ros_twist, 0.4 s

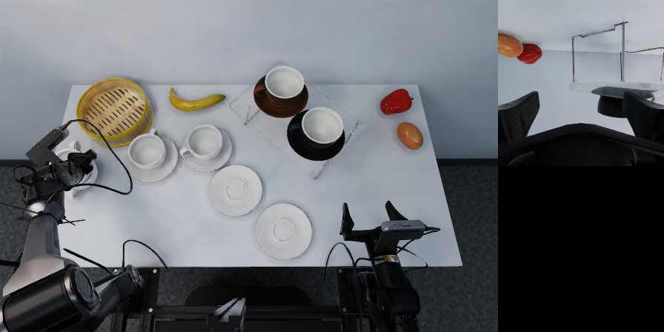R 180 -291 144, 95 2 -31, -4 100 -4, 99. L 282 441 145, 45 27 -85, -69 71 -14, 34. Camera -6 -1 881, 37 0 -93, 0 -100 0

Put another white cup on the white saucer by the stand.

right_twist: {linear: {x: 0.000, y: 0.000, z: 0.000}, angular: {x: 0.00, y: 0.00, z: 0.00}}
right_gripper: {position: 0.100}
left_twist: {linear: {x: -0.032, y: 0.070, z: -0.028}, angular: {x: -0.02, y: -0.07, z: 0.31}}
left_gripper: {position: 0.034}
